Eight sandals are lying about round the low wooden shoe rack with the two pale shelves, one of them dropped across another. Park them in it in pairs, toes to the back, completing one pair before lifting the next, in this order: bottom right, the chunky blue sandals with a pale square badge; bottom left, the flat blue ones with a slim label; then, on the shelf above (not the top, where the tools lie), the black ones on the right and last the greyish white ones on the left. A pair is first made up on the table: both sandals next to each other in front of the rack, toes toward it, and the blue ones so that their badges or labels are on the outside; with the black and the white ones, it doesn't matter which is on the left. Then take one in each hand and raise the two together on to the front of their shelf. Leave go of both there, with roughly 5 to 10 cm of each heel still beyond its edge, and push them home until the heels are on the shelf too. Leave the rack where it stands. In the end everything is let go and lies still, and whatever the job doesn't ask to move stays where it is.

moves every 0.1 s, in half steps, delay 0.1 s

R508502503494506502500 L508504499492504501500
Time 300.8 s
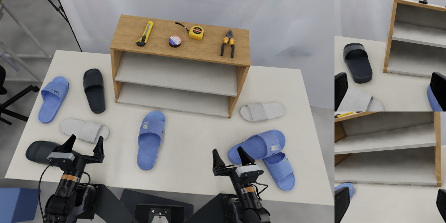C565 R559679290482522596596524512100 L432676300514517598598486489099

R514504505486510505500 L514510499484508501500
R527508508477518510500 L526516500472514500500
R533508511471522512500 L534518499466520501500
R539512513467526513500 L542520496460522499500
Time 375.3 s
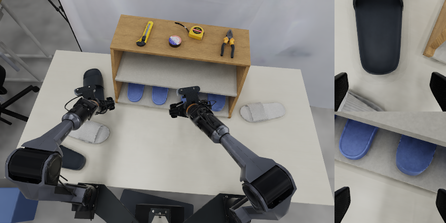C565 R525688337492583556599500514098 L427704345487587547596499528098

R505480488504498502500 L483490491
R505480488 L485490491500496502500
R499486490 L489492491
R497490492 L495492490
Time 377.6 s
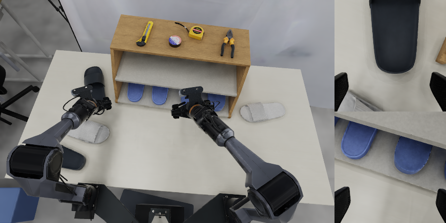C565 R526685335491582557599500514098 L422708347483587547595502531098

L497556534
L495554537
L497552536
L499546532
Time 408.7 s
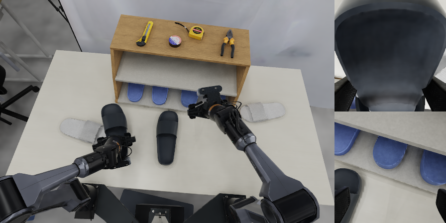C565 R541680333491582557599501515099 L453706308492584553402502482076

L582534495496534502490
L566532494496530502490
L550534498498524502490
L538538499498520502490
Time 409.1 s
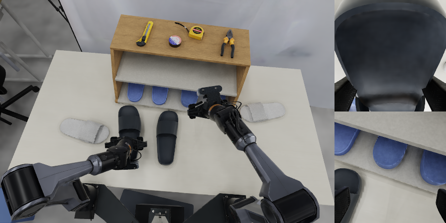C565 R541680333491582557599501515099 L465710307501585552400501499076

L524532500498514502490
L516532499498508500490
L508532497
L504530496
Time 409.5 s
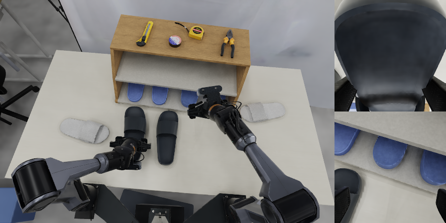C565 R541680333491582557599501515099 L468714308503585552400500505076

L501530494
L499530492
L499530492
L499530490
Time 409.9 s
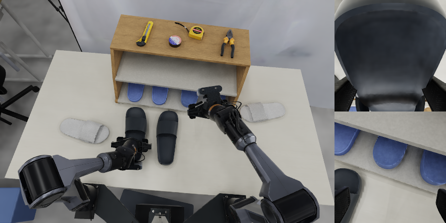C565 R541680333491582557599501515099 L469718308504585552400501506076

L499532490
L499528488
L497522488496502502523
L497518490496502502523
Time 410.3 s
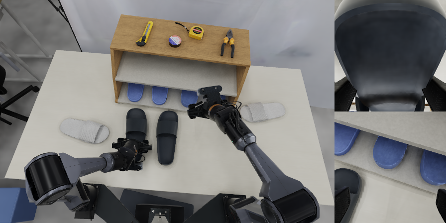C565 R541680333491582557599501515099 L469720308504585553400501506078

L495516490494502502519
L495516490494502502500
L495516490494502502500
L493514491
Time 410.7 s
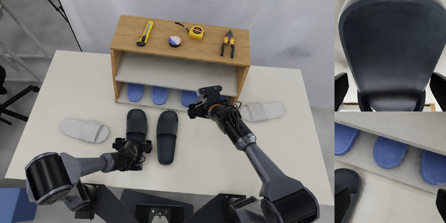C565 R541680333491582557599501515099 L470720308504585552400501506098

L493510493
L496506494
L498504498
hold
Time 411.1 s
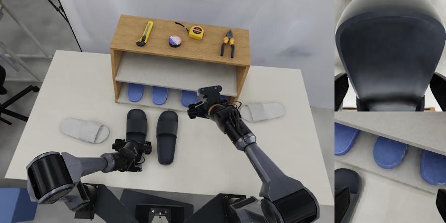C565 R541680333491582557599501515099 L469721307504586551400501507098

hold
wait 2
R489506493498500500500 L499478492506498496500
R479512486496502500500 L500454482511498493500
R459524469494506501500 L502442474517498491500
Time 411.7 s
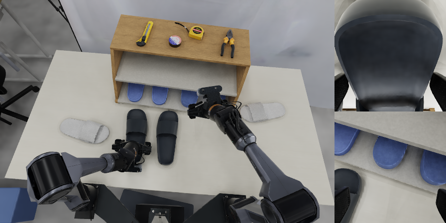C565 R540680333491582557599501514099 L469721306505586551400501508098

R446534456492508499500 L499440468519494490500
R450540454490508497500 L498450472517494493500
R452544450490510497500 L496468476518494495500
R449548448490510497500 L494486478516494497500
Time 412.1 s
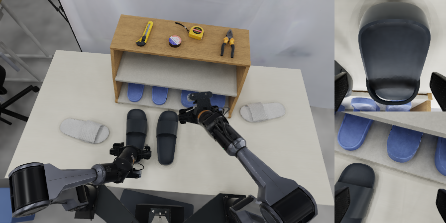C565 R531682328492583556599503511099 L470713301508581558400504508098

R447552444488512497500 L494494480516494497500
R467542461490508495500 L497492490512496497500
R467542461492508495500 L499498492510498499500
R462544455494510495500 L499506490510498501500
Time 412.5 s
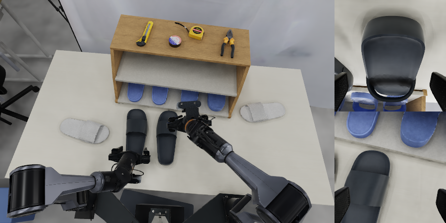C565 R522688320494585553600503506099 L469713297508577563400505506098

R451550446494512495500 L497512488512498503500
R469540460494508495500 L498508494510498501500
R473538462496508494500 L498508496510498501500
R473536464495508492500 L500510496510498503500
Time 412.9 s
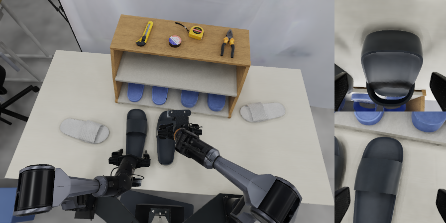C565 R514692314496586551600504502099 L469715295507575566400504506098

R471538460498510494500 L498512496510498503500
R473532466498508494500 L498510498510498503500
R484520481500506496500 L498504502508500501500
R491518485499504494500 L500504504508500501500
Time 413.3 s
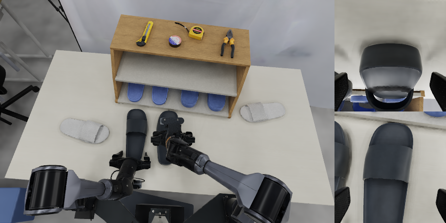C565 R509696308498586550600503498099 L469718293505573568400502505098

R491516487499504494500 L501506506508500501500
R489516487499504494500 L502508506506498501500
R491514487 L502506506506498501500
R491512489 L502504506506498501500
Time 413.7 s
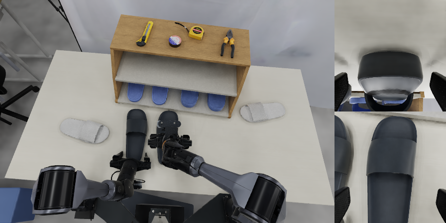C565 R506698306499587550600503497099 L468720293504573569400501505098

R493514489500504496500 L504502506506500499500
R493514491 L506502505506500499500
R495512490 L506500505506500499500
R499510494 L504498506506500499500
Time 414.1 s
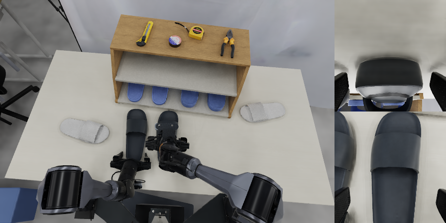C565 R504700304500587550600503495099 L468722293503572569400500504098

R502506498 L506494505506500499500
R504506500 L506492505506500499500
R506506499 L506492505
R506506499 L506492505
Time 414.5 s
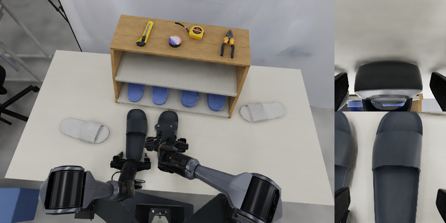C565 R504700304500587550600503495099 L468723294502572570400499504098

R506506499 L506492503
R504506500 L504496502
R502504500 L502498502
L500498500
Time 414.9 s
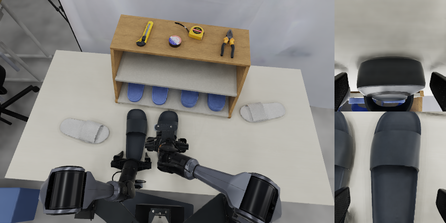C565 R504701304502587550600501495099 L469722294502570571400500504098

L502500500
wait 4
R500522504502502500500
R501544510
R501570510
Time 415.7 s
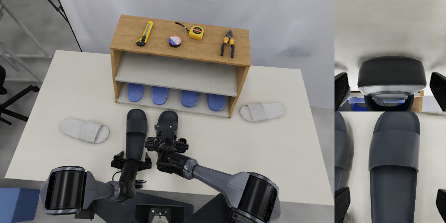C565 R504702304503586550600500494099 L469722294503570571400500504098

R501588508
R502568504
R502562506
R505560508
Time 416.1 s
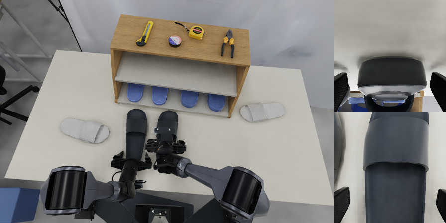C565 R504713306503586551600500494099 L469722294503570571400500504098

R506560505
R508556503
R506536499
R506520499
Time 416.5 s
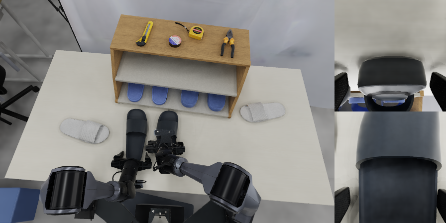C565 R504721307503586552600500494099 L469722294503570571400500504098

R508510497
R508506497
R510506497
R510508497
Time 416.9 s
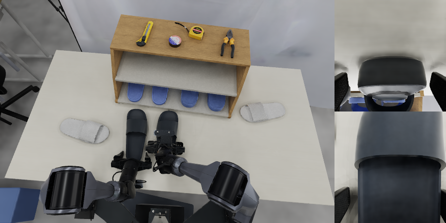C565 R503722307502586552600501494099 L469722294503570571400500504098

R508506497498500498460 L500500500500500500460
R504502498498500500460 L500500500500500500460
R502500500498500500460 L500500500500500500460
R500500500498500500460 L498500500500500500460
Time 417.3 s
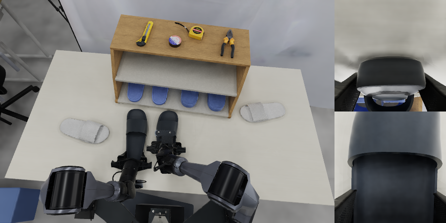C565 R504723307503586551600500494076 L469722294503570571400500504066

R500500500500500500460 L498500500500500500460
R500500500500500500460 L498500500500500500460
L500500500500500500460
R502478500 L500480500
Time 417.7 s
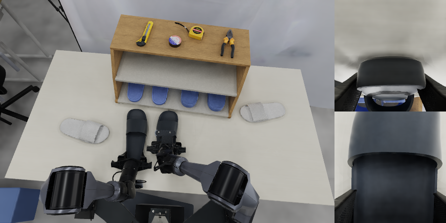C565 R504723307503586551600500494076 L469722294503570571400500504065

R502458500 L502460500
R518422504504502500490 L518424504504502498490
R535390511510504499490 L533396511510502497490
R560372519514508499490 L552378522514504499490
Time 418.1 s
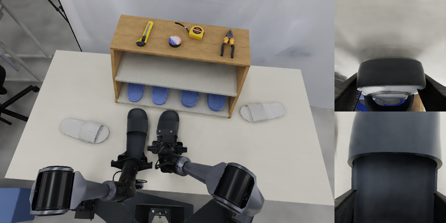C565 R507715306503586550600501493076 L472713294504570571400501505065

R580372521514508497490 L564376527512506499490
R596382522510510497490 L577380530508508499490
R604388521506508496490 L581384533506508499490
R598400518502508498490 L579394530504506500490
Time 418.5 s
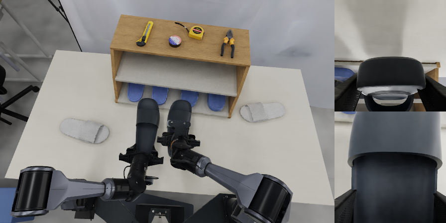C565 R518698310505584554599501488076 L484698297508567574400501510065

R591410512502506498490 L572402524502504500490
R557438507 L544438516
R524462504 L517470511
R502476504 L501488508
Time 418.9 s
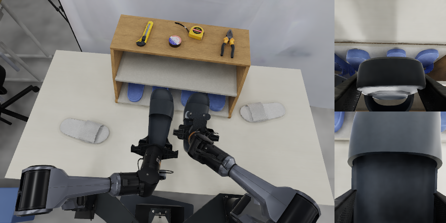C565 R532688311509584553599499483076 L495685300511567574401501514065

R495480506 L499492506
R495480506 L499490506
R495480506 L501488506
R495480506 L501490506
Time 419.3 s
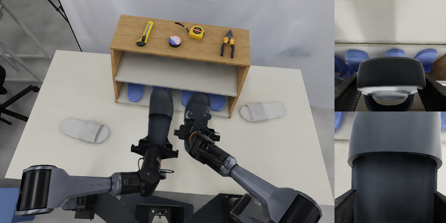C565 R532687311509584553599499484076 L495685300510567574401500513065

R497486506 L500492504
R498492504 L500494502
L500496502
hold
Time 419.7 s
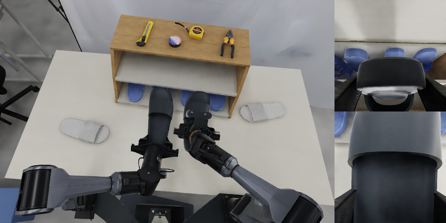C565 R532685312508584554599501484076 L495684301509567574401500512065

hold
hold
hold
R516500519 L518496519502502498490
R533500535 L533496537
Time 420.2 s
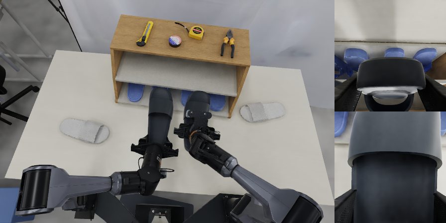C565 R532685312509583555599500484076 L495684301509566574401501512065

R549500554 L553498556502506500490
R553500562502502502490 L563504561500508500490
R545502560 L561506555500508502490
R545508560 L563506555500508500490
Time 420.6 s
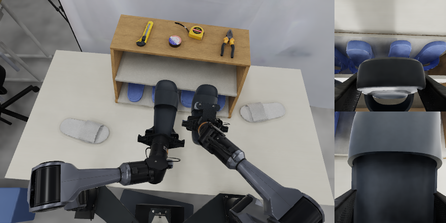C565 R542684321511582556599499483076 L503682311510565575401501512065

R547510562 L565506557500506500490
R547508562 L565506555
R548508564 L565506557
R548506568 L563506559
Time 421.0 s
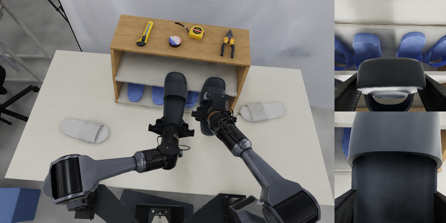C565 R550684329511583555598498483076 L511682320511565576401501513065

R544506569 L561508557
R542506573 L557508559
R541506577 L557508563494504499490
R536506575500500504490 L553508562494504499490
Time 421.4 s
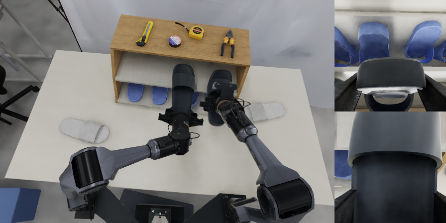C565 R559684340511583554599498483076 L519682331510565576401500513065

R533508578497500506490 L548510566492504499490
R529512582495500506490 L544512569490504499490
R521514562495500506490 L533512553490504499490
R515516555494500504490 L524514548492502501490
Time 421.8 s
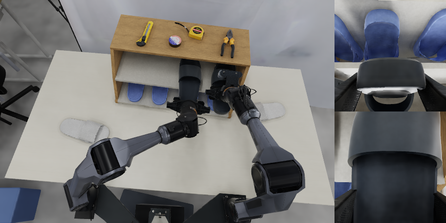C565 R565685352510584553599499484076 L526682343511567573401500514065

R510518553494502504490 L520514546494502501490
R508520546496502504490 L517518537
R505522532 L512522525
R501518516 L511518509
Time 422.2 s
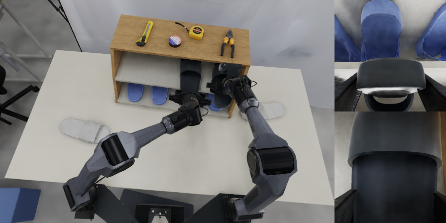C565 R567687360509586550599498484076 L528684350509569572401498514065

R499512510 L514510501
R499508508 L516504499498504494490
R499504508502502506490 L516504499498504494490
R499506506502502506517 L514504499498504494517
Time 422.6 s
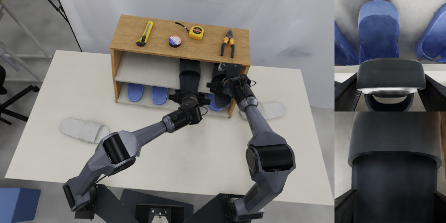C565 R567688360509586550599498485076 L527686351508570571401498513065

R499506506502502506517 L514504499499502494517
R499504506502502504515 L512504499500502496515
R498506502 L508506497
R498508498 L504510496
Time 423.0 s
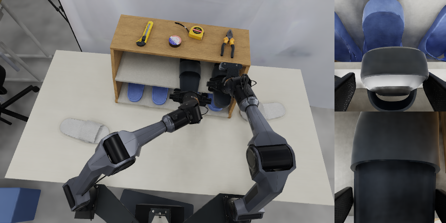C565 R567687362508585551599500484092 L529685351511569572401500515081

R500508498 L502510496
R500508498 L502510498
R496506472 L497508482502502500500
R492502447 L493504464506504498500
R488500423 L490498451510506497500
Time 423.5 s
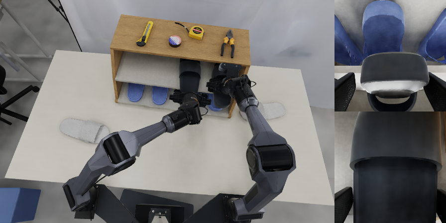C565 R567689360508586550599501483092 L528687350510570571401500515081

R485494413500498498500 L491484445516508495500
R485494415 L492478447518508495500
R485496421500498498500 L490480451516508495500
R488498431 L491484459514506495500
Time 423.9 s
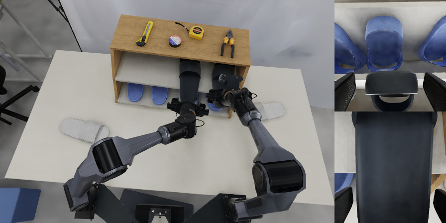C565 R565689346508587549599501483092 L527688341514565574402500519081

R489500441 L491486465512506497500
R492500451 L492486471512504497500
R493498464 L494484478508504497500
R496498472500498498460 L495484482508502497460
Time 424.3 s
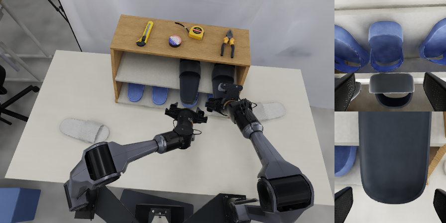C565 R563689338508587549599501483092 L526688336517561577402500522081

R496498474500498498460 L495486486506502498460
R496500474500498498460 L495488486506502498464
R496502474500498498473 L495488486506502498484
R496502474500498498485 L495488486506502498495
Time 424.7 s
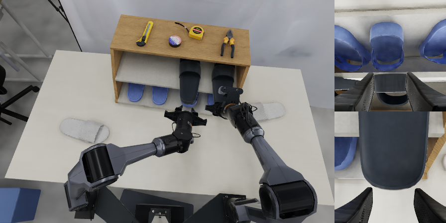C565 R563689334508587549598501483042 L525688334518560578403500523034

R496500476500498498495 L495488486506502499500
R496500478 L495488488506502499500
R497498484 L495486492
R497498488 L498486494
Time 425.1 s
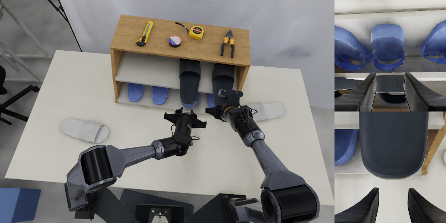C565 R563689332508587549599501483032 L525688332520559579403500524032

R499498492 L498486496
R499500492 L496486496
R499500492 L496486498
R499500492 L496488498
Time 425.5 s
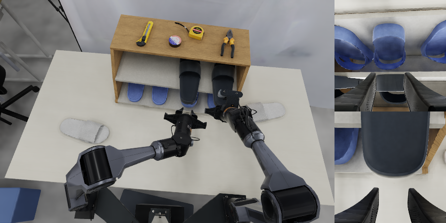C565 R562689331508587549599501483032 L525688332521558579403501525032

R499498494 L498492500
L498496500
hold
hold
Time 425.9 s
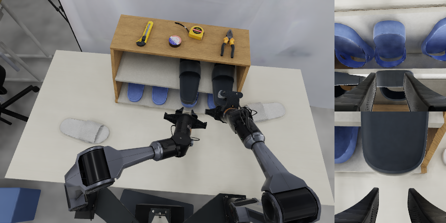C565 R562689331508587549599500484032 L525686331521557579403501525032

hold
hold
R501500510 L495500514
R502500522 L492500529
R503500536 L498500542
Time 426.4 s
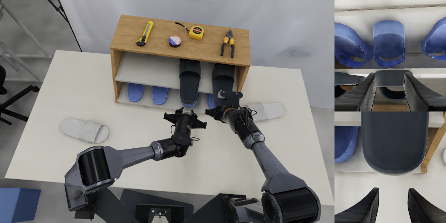C565 R562689331508587550599500484032 L525686332520557579403501524032

R506500546 L501500556500500502500
R511502555 L512502567
R513502563 L516510575
R512504567 L519514579
